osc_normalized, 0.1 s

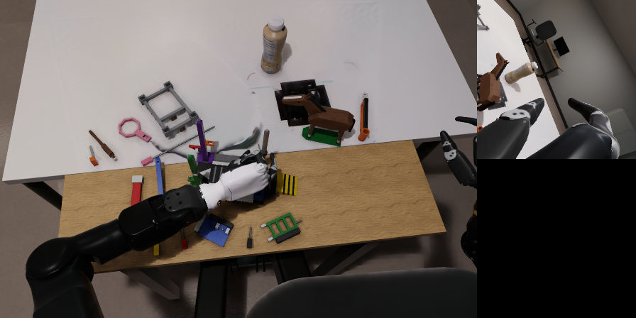R 428 -341 317, 85 52 -2, 25 -38 89, 27, tips -1 92 171, -1 139 179, -14 100 120, -32 100 120, -50 102 118. L 478 -10 160, 88 -34 -32, -29 -94 19, 44, tips -1 93 167, -6 151 175, 7 102 116, 26 106 115, 44 111 111. Camera 117 64 872, 44 -3 -90, -8 -100 0

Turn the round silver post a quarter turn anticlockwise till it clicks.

[0.000, 0.000, 0.000, 0.000, 0.000, 0.000, 0.37, 0.000, 0.000, 0.000, 0.000, 0.000, 0.000, 0.000, 0.000, 0.000, 0.000, 0.000, 0.000, 0.000, 0.000, 0.000, -0.002, -0.019, -0.064, 0.005, 0.003, -0.024, -0.05, 0.000, 0.000, 0.000, 0.000, 0.000, 0.000, 0.000, 0.000, 0.000, 0.000, 0.000, 0.000, 0.000, 0.000, 0.000]
